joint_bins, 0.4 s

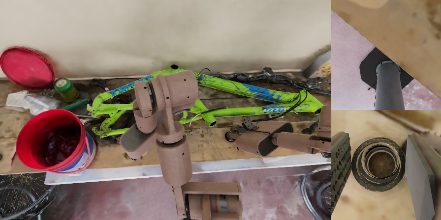R joints -27 107 13 -59 35 71 46, 487 84 61, 44 24 -86, 48 -88 0, 33. L joints -129 -106 85 -103 25 138 -29, 431 420 132, 2 1 -100, 67 -74 0, 81. Camera 257 399 734, 45 -6 -89, -7 -100 3

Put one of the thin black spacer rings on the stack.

119 124 144 113 114 142 121 78 128 128 128 128 128 128 128 253
